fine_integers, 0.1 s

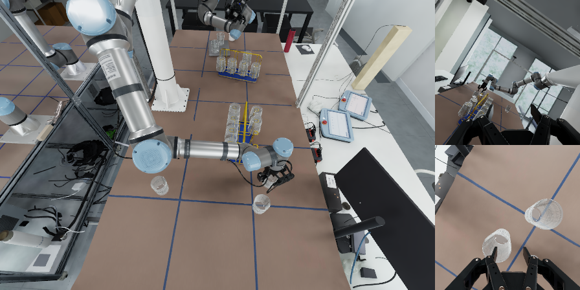R 658 -699 114, 5 2 -100, -87 -49 -6, 67. L 456 174 520, -7 -100 3, -86 7 50, 88. Camera 403 -1122 1004, -2 57 -82, 100 5 1
65836,-69939,11442,-26722,15640,-499,6697,45591,17369,51957,13499,-8447,7740,8780

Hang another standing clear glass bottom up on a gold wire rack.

65861,-69791,9157,-26746,15588,-502,2960,45609,17395,51970,13498,-8446,7740,8777
